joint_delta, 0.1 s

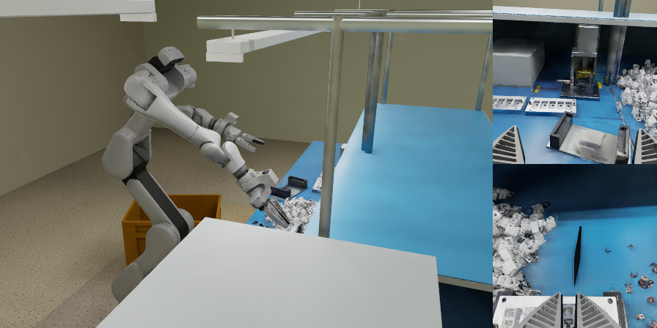R joints 65 -63 -152 -111 123 2 -26, 632 -283 102, 65 10 -75, 0 -99 -14, 13. L joints 127 -15 -6 -163 2 16 -17, 337 260 199, 93 0 -36, 1 -100 2, 119. Camera 993 -1658 848, -33 88 -34, 94 35 0

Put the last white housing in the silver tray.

R495501500505498502504487
